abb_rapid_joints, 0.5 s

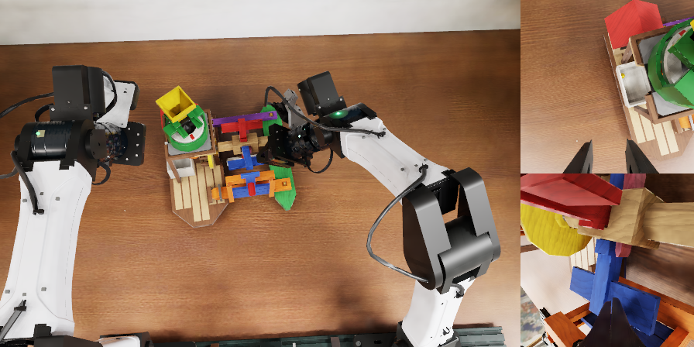R joints 21 115 80 -33 -42 26, 375 11 117, 1 72 -69, 8 -69 -72, 0. L joints 0 85 82 -59 4 8, 360 243 240, 46 -6 -89, -14 -99 0, 21. Camera 19 32 914, 37 -2 -93, -4 -100 0
T_ROB_R: MoveAbsJ [20.5,114.5,80.2,-33.4,-41.8,25.9], vmax, fine, tool0;
T_ROB_R: g_MoveTo 0.0;
T_ROB_L: MoveAbsJ [0.3,85.4,81.8,-58.9,3.6,7.8], vmax, fine, tool0;
T_ROB_L: g_MoveTo 21.1;

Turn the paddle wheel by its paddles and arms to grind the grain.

T_ROB_R: MoveAbsJ [20.7,115.0,80.2,-33.5,-41.2,25.9], vmax, fine, tool0;
T_ROB_L: g_MoveTo 21.7;
